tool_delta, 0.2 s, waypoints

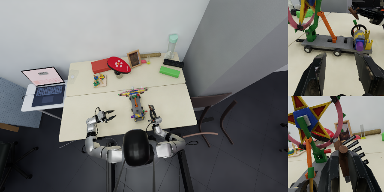R 44 883 239, -30 -26 92, 92 20 35, 11. L -245 872 210, 90 15 41, 42 -1 -91, 38. Camera 994, -2 93 38, 100 2 0

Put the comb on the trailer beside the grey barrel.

R501482494519503486489 L500500500500500500501
